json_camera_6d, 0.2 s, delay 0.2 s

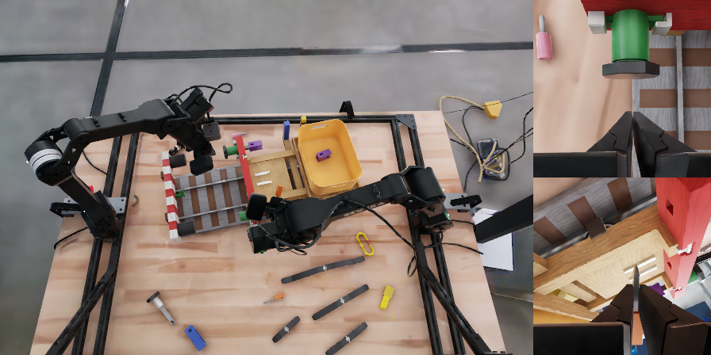R 28 63 931, -22 -27 94, -94 -21 -28, 3. L -162 -73 1046, 39 32 86, 21 88 -42, 0. Camera 1017, -1 -43 -90
{"right": {"position": [0.028, 0.063, 0.931], "rotation": [-0.273, 0.939, 0.211, -0.937, -0.210, -0.278], "gripper": 0.003}, "left": {"position": [-0.162, -0.073, 1.046], "rotation": [0.897, -0.345, -0.277, 0.211, 0.883, -0.419], "gripper": 0.000}}

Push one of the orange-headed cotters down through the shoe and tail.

{"right": {"position": [0.007, 0.204, 0.935], "rotation": [0.033, 0.855, 0.517, -0.856, 0.291, -0.428], "gripper": 0.000}, "left": {"position": [-0.162, -0.073, 1.046], "rotation": [0.897, -0.346, -0.276, 0.212, 0.883, -0.419], "gripper": 0.000}}
